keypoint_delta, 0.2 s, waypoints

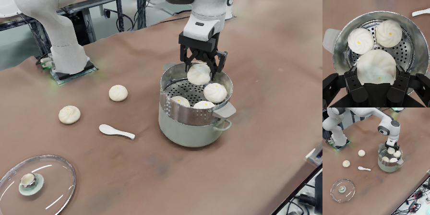R 127 464 594, 1 100 -4, -87 3 49, 66. Camera 718, 1 72 69, 100 -1 0

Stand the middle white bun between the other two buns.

R497489502468503526531499491
